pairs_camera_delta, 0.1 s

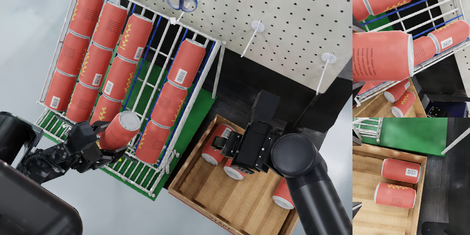R 139 85 936, -6 14 99, 91 42 0, 77. L -149 51 930, 64 -27 72, 56 81 -20, 63. Camera 1111, 0 -41 -91

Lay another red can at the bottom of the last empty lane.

R: position x=+23 y=+24 z=+45 rotation rx=-0.2 ry=+4.6 rz=+4.6 grip=+2 | L: position x=-10 y=+7 z=+9 rotation rx=-9.9 ry=-8.4 rz=-11.5 grip=-41
